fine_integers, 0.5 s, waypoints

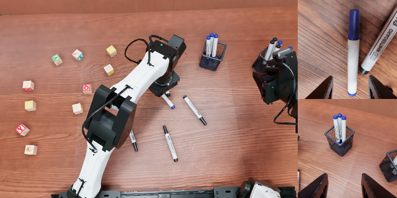R 339 -286 232, 76 28 -59, 34 -94 -1, 36. L 372 -2 57, -4 -2 -100, 58 -82 -1, 36. Camera 29 32 896, 35 2 -94, -3 -100 -3
33910,-28605,23205,-26283,-4528,-13246,3553,37221,-207,5656,29863,9447,-716,3619

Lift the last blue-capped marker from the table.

33909,-28606,23212,-26270,-4551,-13258,3616,37622,234,6218,29953,9560,-202,3684
